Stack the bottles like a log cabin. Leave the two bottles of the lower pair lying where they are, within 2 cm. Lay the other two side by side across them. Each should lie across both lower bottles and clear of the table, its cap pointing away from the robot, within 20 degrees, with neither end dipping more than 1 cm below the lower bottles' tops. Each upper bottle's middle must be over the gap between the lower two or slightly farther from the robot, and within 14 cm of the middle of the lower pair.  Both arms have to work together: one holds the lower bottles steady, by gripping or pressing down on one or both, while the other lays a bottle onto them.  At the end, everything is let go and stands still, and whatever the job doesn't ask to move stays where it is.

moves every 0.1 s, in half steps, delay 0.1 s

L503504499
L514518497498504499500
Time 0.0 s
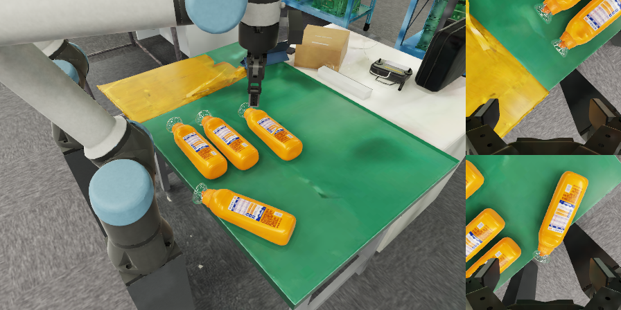C544 R511599401499600501490501400085 L440602504498600499490499400085

L529538496497510498500
L546564493493516495500
L563592490491524492500
L573620485490530490500
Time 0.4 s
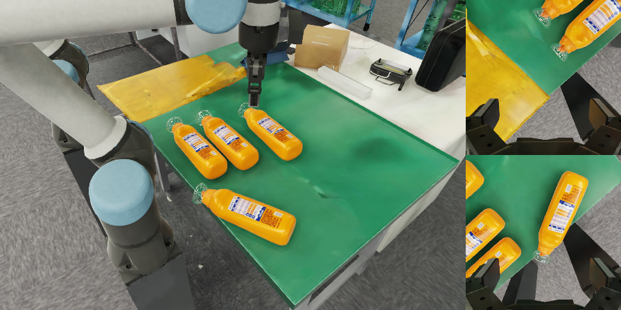C544 R511599401499600501490501400085 L444607503499600497486497401085

L578642481488536489500
L579662477487540487500
L574678470487544484500
L564688464485548483500
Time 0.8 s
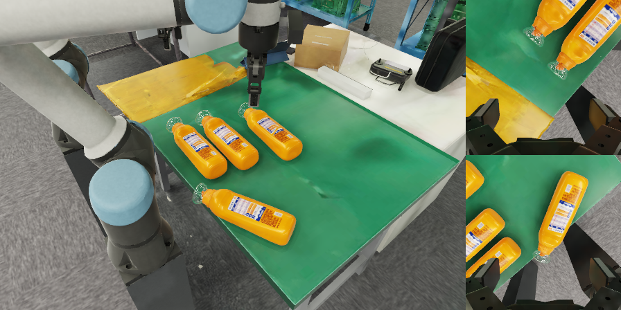C544 R511599401499600501490501400085 L453621502503600493473494404085

L548692458485550480500
L530692453486552478500
L512684447485554475500
L494674445487554477500
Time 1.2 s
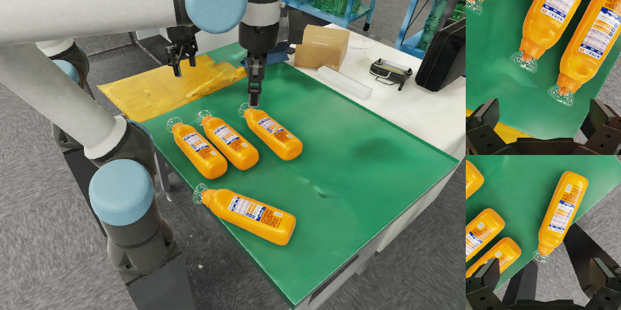C544 R511599401499600501490501400085 L461647497511598485451492413085

L479660442488552475500
L465642442490550476500
L456622443490548476500
L450602446491544477500
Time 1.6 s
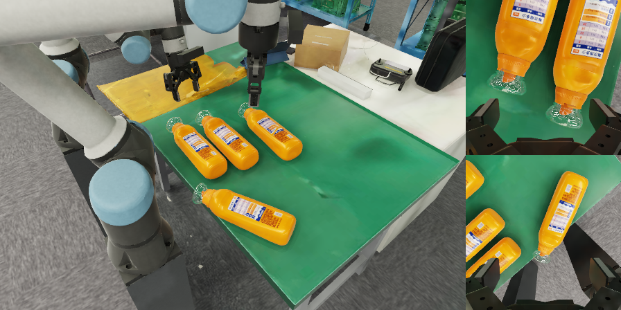C544 R511599401499600501490501400085 L459665490517596477433494426085

L446584451492540480500
L450566456494534484500
L454550464495526487500
L465534473497518491500
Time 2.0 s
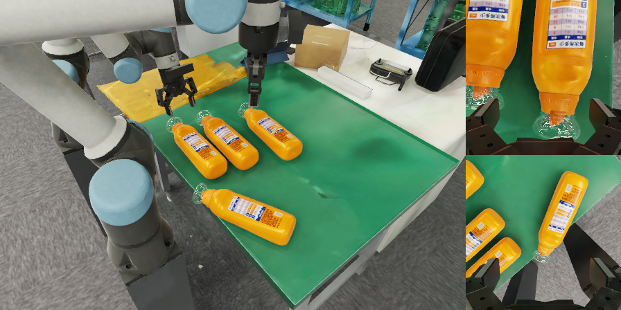C544 R511599401499600501490501400085 L454674485521594472423498436085

L475522483497512493500
L484512489499508497500
L490508493
L493504495
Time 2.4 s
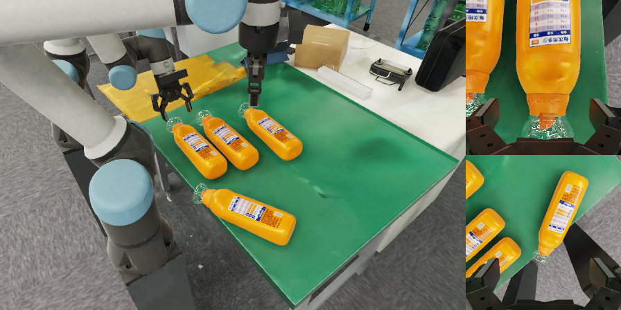C544 R511599401499600501490501400085 L451677483522593470419500441085

L493504495
L495504497
L497502498
hold
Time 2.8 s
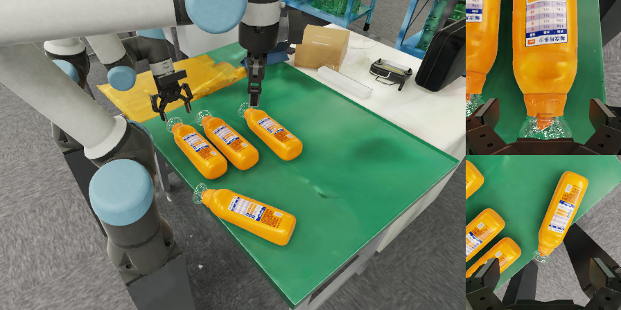C544 R511599401499600501490501400085 L451678483522593470419500442085

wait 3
R502500501
R509502508500504500500
R519504518497508501500
R533506530497512501500
R547510544494516501500
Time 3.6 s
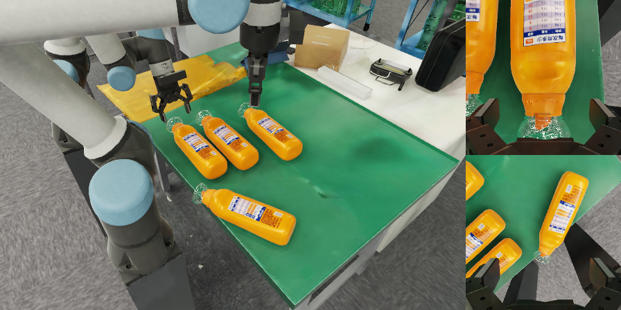C544 R512600402499600500488500401085 L450678482521593470418500442085

R557516561493522500500
R568524578491526499500
R576534598488532499500
R581544616489534498500
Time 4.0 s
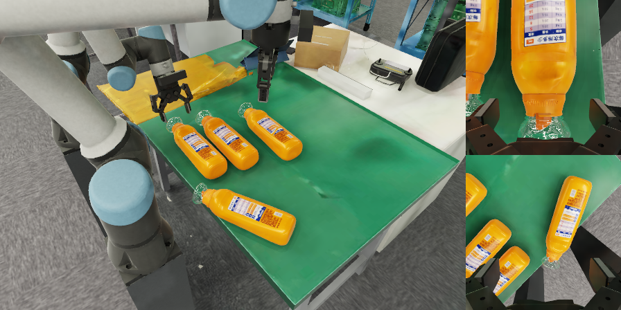C544 R519602410499600497479497402085 L451678482521593470419500442085

R583558637488538497500
R581572655487540494500
R575588673486542493500
R564606689487544491500
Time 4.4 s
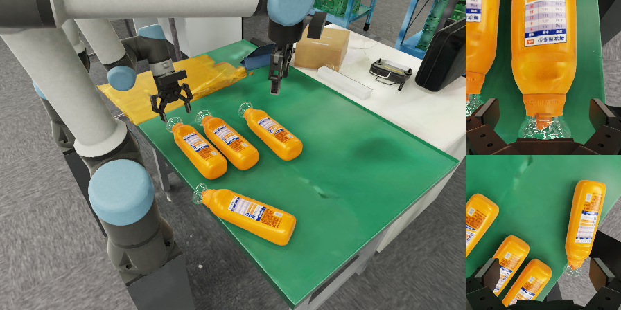C544 R529609426499600492463493407085 L451677482522593470419500442085

R551622702486546488500
R534638712487546487500
R518610665491536489500
R504620668491534489500
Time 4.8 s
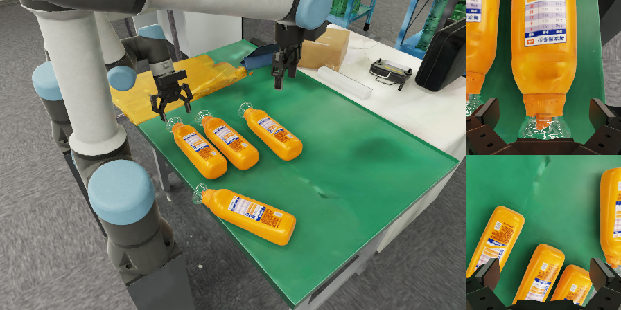C544 R536623450502599487446490416085 L451677482522593470419500442085

R489632672492534487500
R475650684491536484500
R461666691492538483500
R464632648496530485500
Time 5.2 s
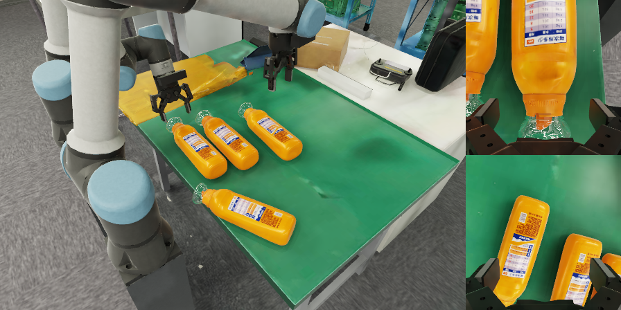C544 R535637467504599483436490424085 L451677482522593470419500442085

R453636643496530485500
R443636636496528485500
R434644635497528483500
R428646630499528484500
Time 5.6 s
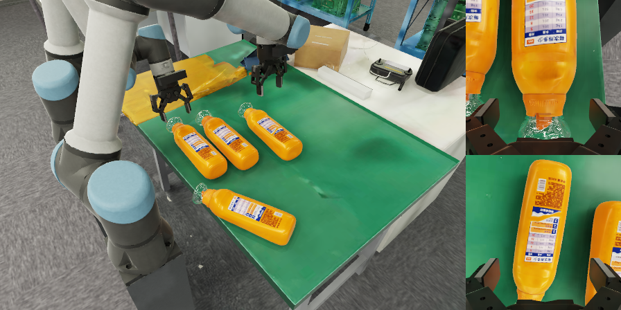C544 R529656487509598480425493435085 L451677482522593470419500442085

R427640617499526484500
R431624598499522487500
R440602577501518488500
R454576556500512493500
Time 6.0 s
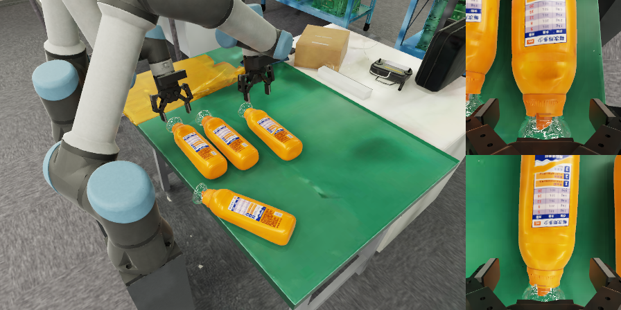C544 R520672501512597478418498443085 L451677482522593470419500442085

R471550536499508494500
R484528520
R490516510
R495508507
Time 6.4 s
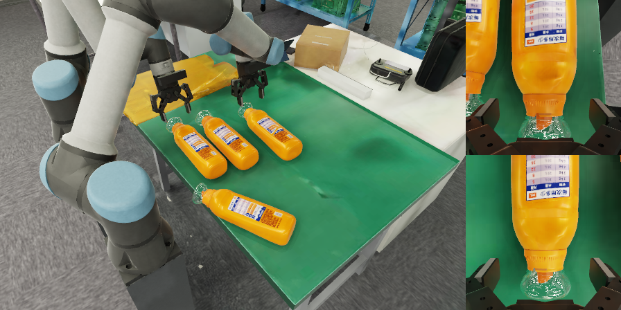C544 R517677505514597478416499446085 L451677482522593470419500442085

R498504503
R498504503
hold
hold
hold
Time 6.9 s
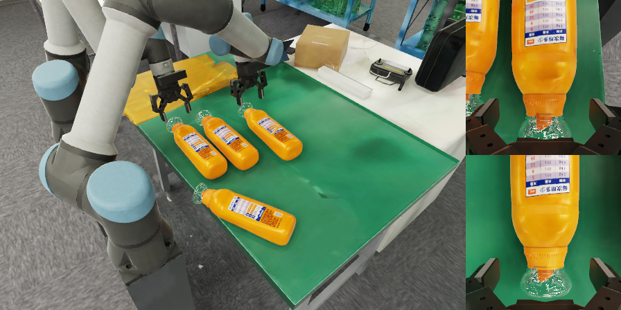C544 R517678505514596478416500446085 L451677482522593470419500442085

hold
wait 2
R501510496500500500489 L500512500500500500489
R501522496500500500489 L501524498500500500489
R502530494500500500489 L499532497500500500489
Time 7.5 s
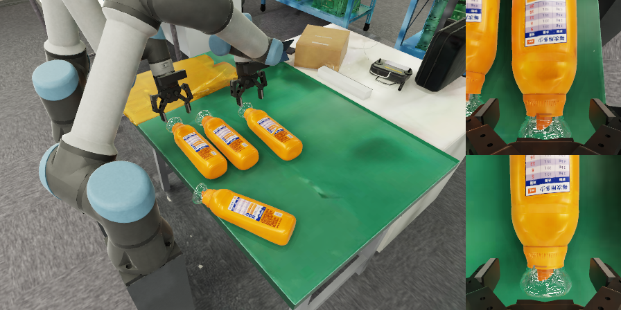C544 R517678506514596478416500446085 L451678483522593470419500442085

R502536494 L499536497
R503538492500500500495 L499536497
R503536492 L499536497
R503534492 L501534496
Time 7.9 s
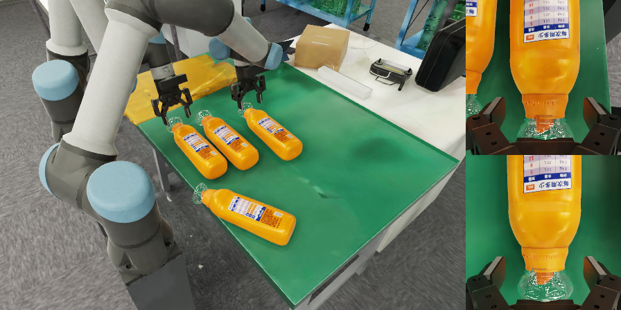C544 R516682505514596478416500446074 L451682482522593470419500442074

R503532492 L501532496
R503530492 L501528496
R505528493 L501526496
R505524493 L499522497
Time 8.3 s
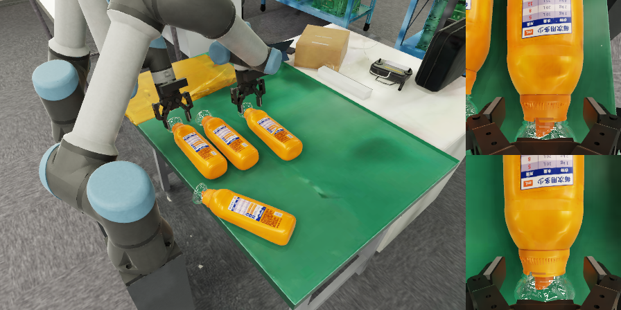C544 R516686505514596478416500446074 L451686482522593470419500442074

R505520493 L499520497
R505518493 L499518497
R505518493 L499516497
R505518493 L499516497
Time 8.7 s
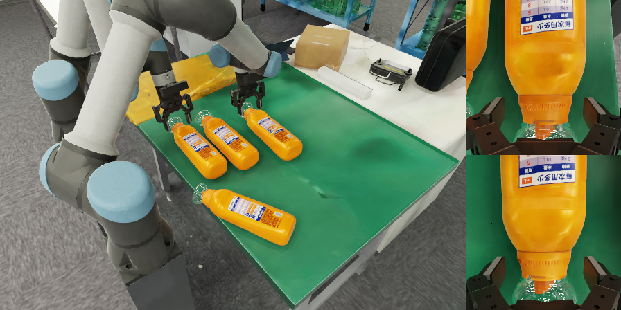C544 R517688505514596478416500446074 L451688482522593470419500442074

R503516495 L499514497
R503516495 L499514497
R503514495 L499512497
R503512495 L501512496
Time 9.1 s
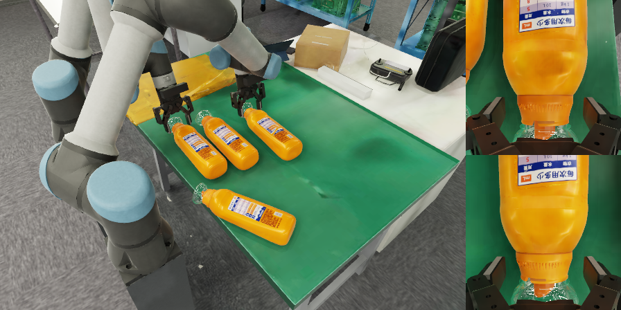C544 R517689505514596478416500446074 L451689482522593470419500442074

R503512495 L501510496
R505512493 L501510496
R505512493 L499510497
R505512493 L501510498
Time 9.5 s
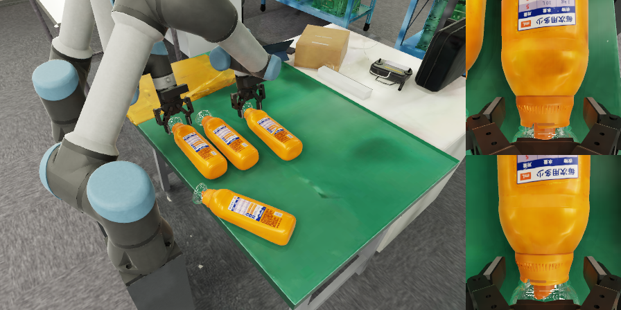C544 R517690505514596478416500446074 L451690482522593470419500442074

R505512493 L501510498
R503512495 L501510498
R503512495 L501510498
R503510495 L501510498
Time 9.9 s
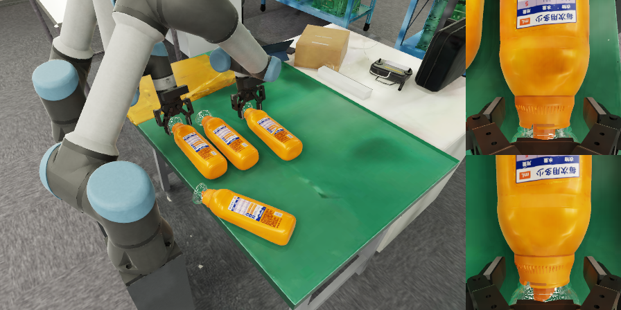C544 R517692505514596478416500446074 L451692482522593470419500442074

R503510495 L501508498
R503508495500500500460 L501506498500500500460
R503506495500500500460 L501504498500500500460
R503506495500500500460 L501504498500500500460
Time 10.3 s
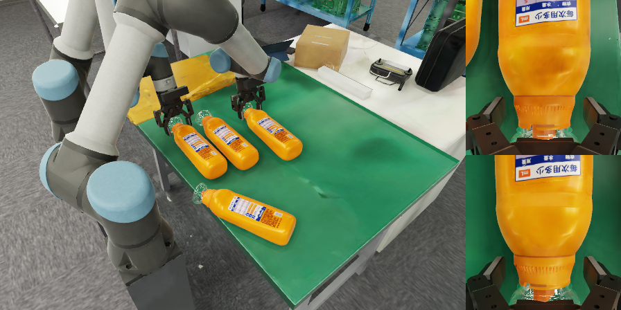C544 R517692505514596478416500446074 L451692482522593470419500442074

R503504495
R503504495500500500460 L501502498500500500460
R502502497500500500460 L501500498500500500460
R501502496500500500460 L497494501500500500460
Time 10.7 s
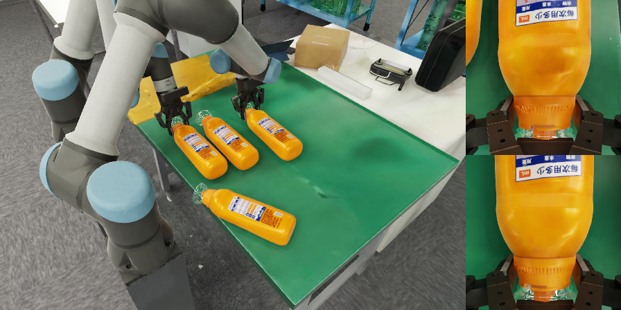C544 R517693504514597478416500445051 L451693482522593470419500442051

R501502496500500500460 L497494501500500500460
R501502496500500500460 L497496501
R501502496 L497496501
R501502496
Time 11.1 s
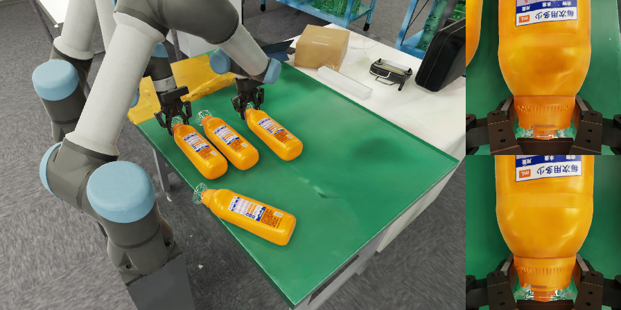C544 R517693504515597478416500445051 L451692482522593470419500442050

R501502496
R501502496
R501502496
R501502496
R501502496
R501502496
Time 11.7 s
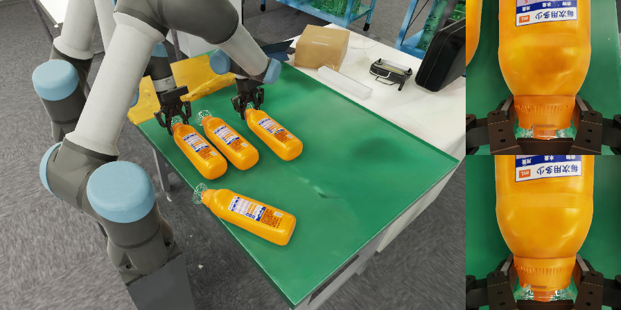C544 R517693504515597479416501445051 L451692482522593470419500442050

R501502496
R501502496
R501502496
R501502496
R501502496
R501502496
R501502496
R501502496
R501502496
R501490496
R501478496
R501466496
R502456497
R501448498
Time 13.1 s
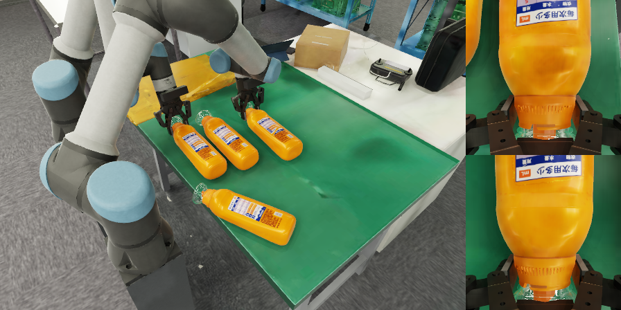C544 R517691504514597478416500445050 L451692482522593470419500442050

R502444501
R502442501
R502440504
R502438504
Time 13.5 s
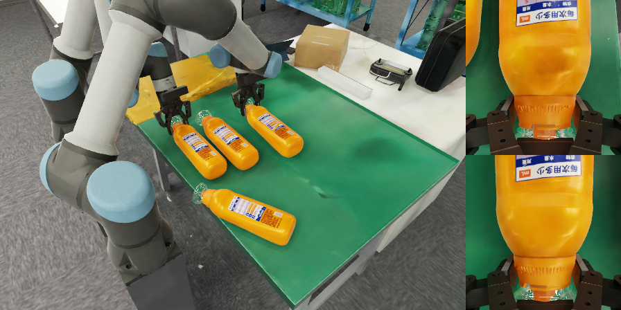C544 R517686503514596477416499445050 L451692482522593470419500442050

R504438505
R504438505
R504438505
R504436505
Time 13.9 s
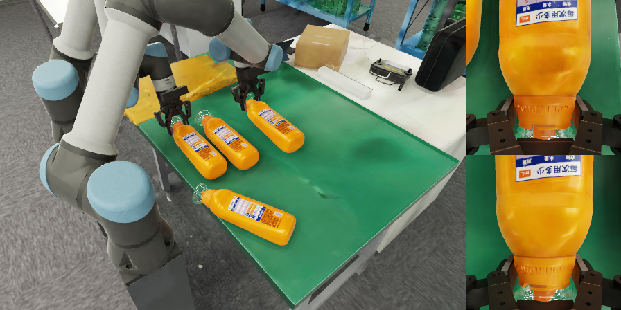C544 R517681503514596477416499445050 L451692482522593470419500442050

R504436505
R502436504
R502436504
R502448504
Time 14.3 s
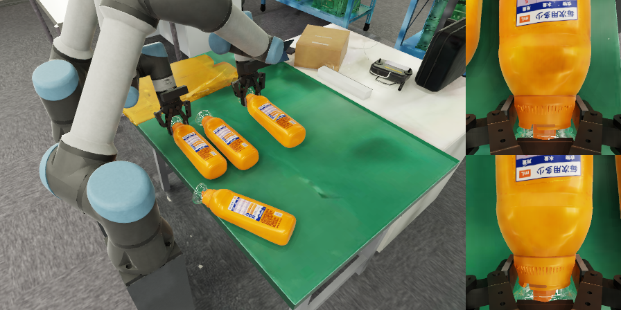C544 R517674503514596477416499445050 L451692482522593470419500442050

R502460504
R504472505
R504480505
R504484505
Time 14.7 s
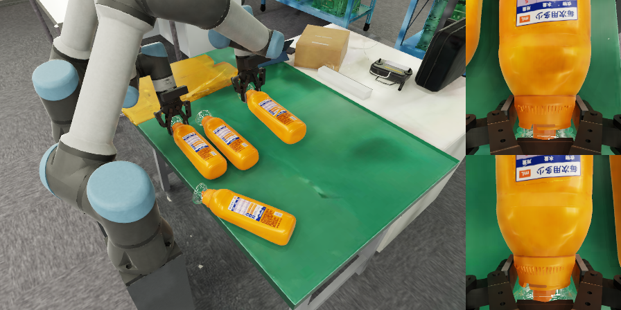C544 R517670503514596478416499445050 L451692482522593470419500442050

R502490504
R501496503
hold
hold
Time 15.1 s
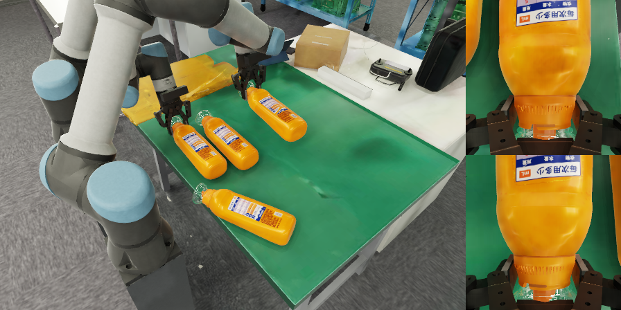C544 R517669504514597478416500445050 L451692482522593470419500442050

R498504499
R498504499
R498504499
R498504499
R498504499
R498504499
R498504499
R497504491499516502490
R495504482499530502490
R493504475499546502490
R493502471499556502490
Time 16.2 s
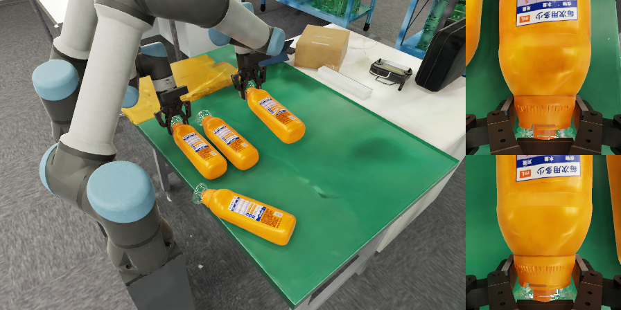C544 R517669503513597477412500452050 L451692482522593470419500442050

R494500469499560502490
R493498468499562502490
R494496467497564501490
R494494467497564501490
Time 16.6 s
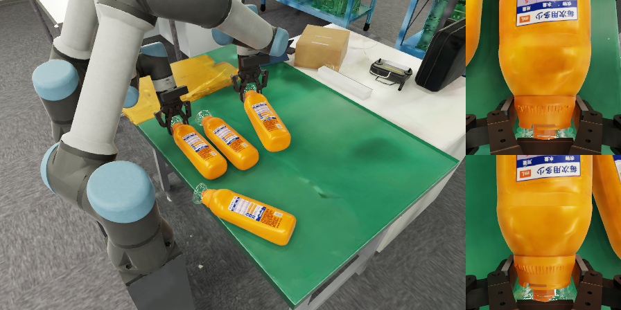C544 R516670499506596474403499475050 L451692482522593470419500442050

R494494467497564501490
R494494467499564502490
R493494468499564502490
R493494468499564502490
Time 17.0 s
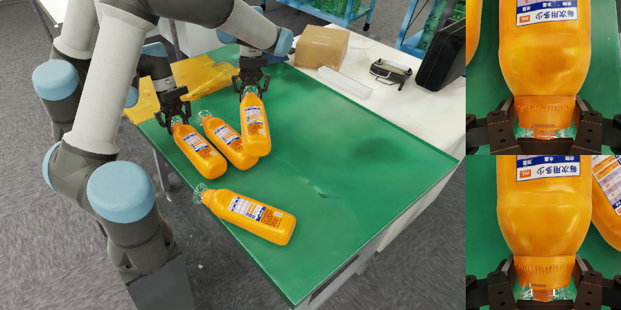C544 R515670495499596472400499501050 L451692482522593470419500442050

R493494468499566502490
R493494468499566502490
R493494468499566502490
R494494467499564502490
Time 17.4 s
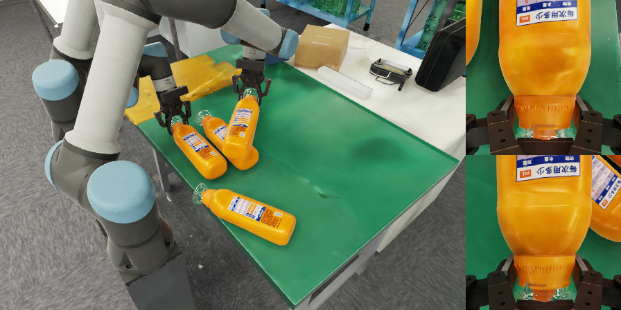C544 R514670491491596473404499528050 L451692482522593470419500442050

R494496467497564501490
R494496467497564501490
R493496468497564501490
R493494468500566500490
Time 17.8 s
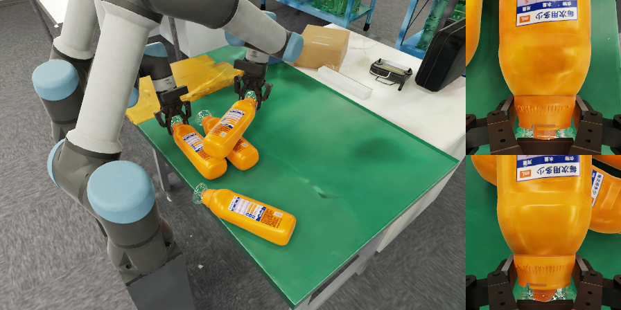C544 R513670487484596476415499553050 L451692482522593470419500442050

R493494468500566500490
R494494469500566500490
R494494469500564500490
R494494469499564502490
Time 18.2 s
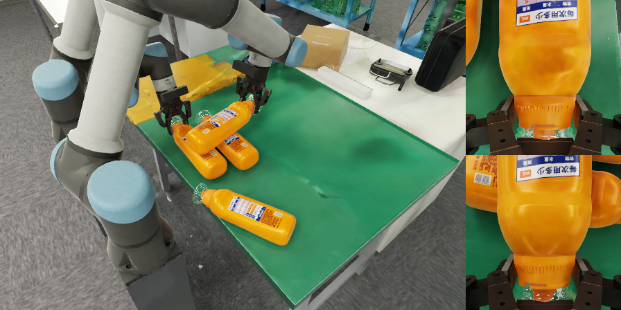C544 R512670484478596480432500574050 L451692482522593470419500442050

R494494469499562502490
R494494467499558502490
R495494475500544500490
R496498473500530500490
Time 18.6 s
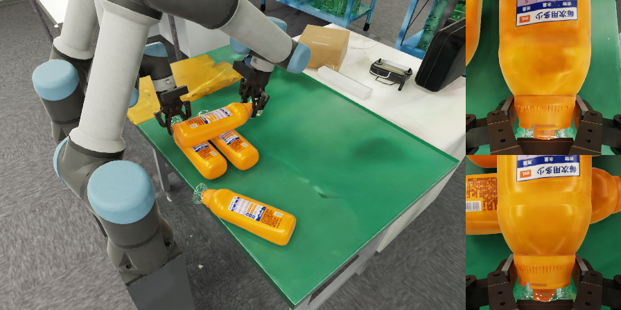C544 R511670480473595485453500588050 L451692482522593470419500442050

R495500475500516500490
R496502473500508500490
R496502473
R497502476
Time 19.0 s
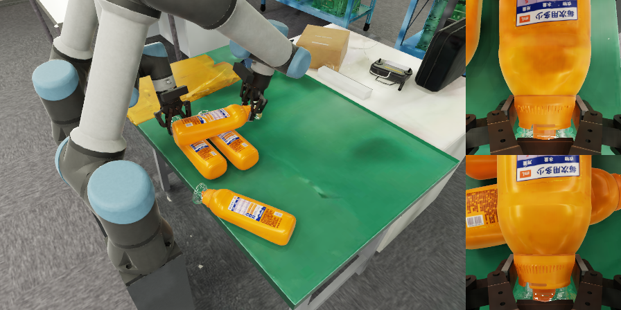C544 R511670477472595487459501591050 L451692482522593470419500442050

R497504479
R499506484
R499508487
R501510491
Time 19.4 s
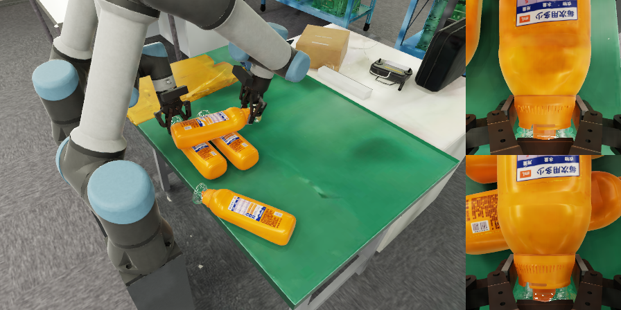C544 R510671474472595487459501591050 L451692482522593470419500442050

R501510491
R502510494
R502510494
R502510494
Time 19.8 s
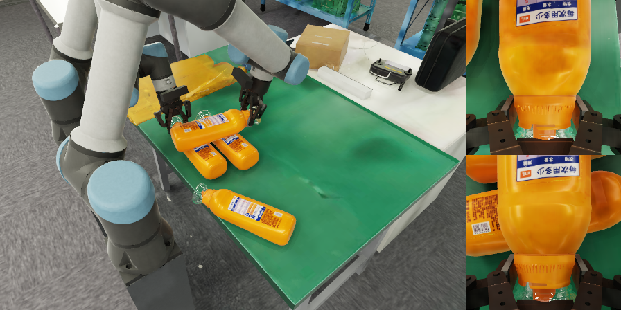C544 R510672473473595487459500591050 L451692482522593470419500442050

R502510494
R500510493
R501508496
R501508496
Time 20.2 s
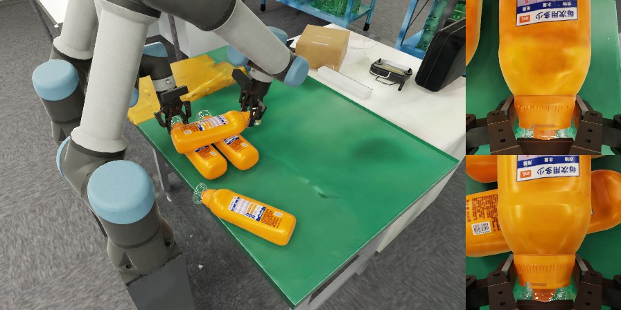C544 R510673473473595487459500591050 L451692482522593470419500442050

R501508498
R501510498
R501510498
R501510498
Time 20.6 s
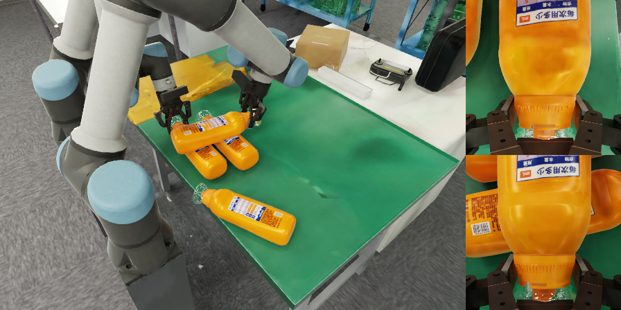C544 R510674473473595487459500591050 L451692482522593470419500442050

R501510498
R501510498
R499510497
R499512497
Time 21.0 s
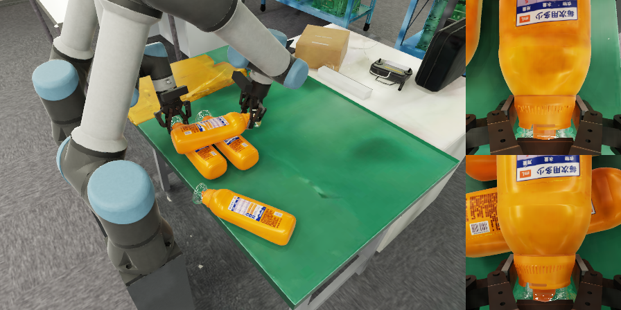C544 R510675473473595487459500591050 L451692482522593470419500442050

R499510497
R501508498
R501506498
R501504498
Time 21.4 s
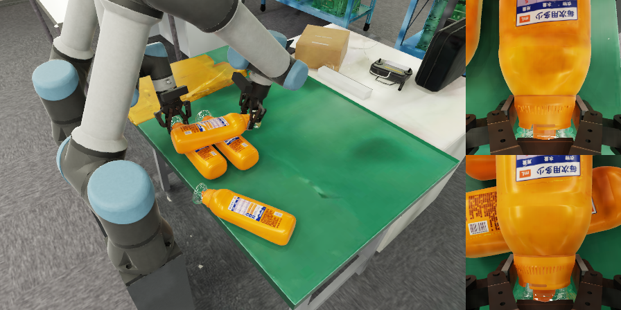C544 R510676473473595487459500591050 L451692482522593470419500442050

hold
hold
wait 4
R500500500500500500524
R500500500500500500524
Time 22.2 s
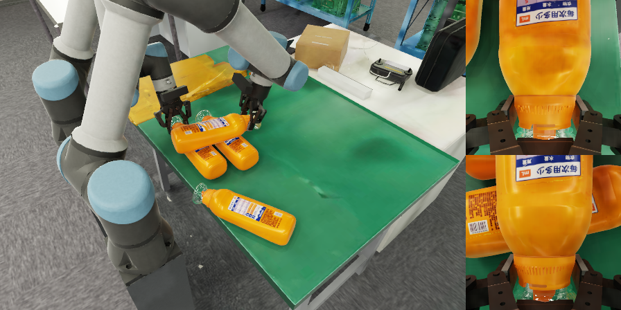C544 R510676472473595487459500591050 L451692482522593470419500442050

R500500500500500500524
R500500500500500500524
R500500500500500500524
R500500500500500500511
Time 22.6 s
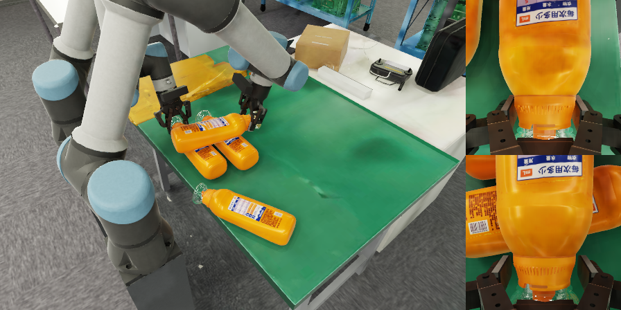C544 R510676472473595487459500591069 L451692482522593470419500442050

R499498502
R499498502
R499500502
R500500500
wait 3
R499488502
R499474502
R500464500
R502454501
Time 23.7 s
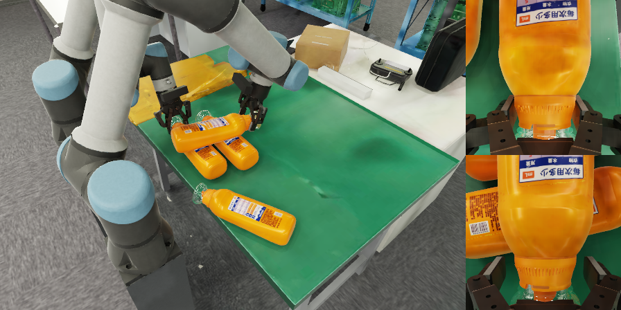C544 R510675472472595487459501591074 L451692482522593470419500442050

R501448503
R501446503
R501446503
R502444501
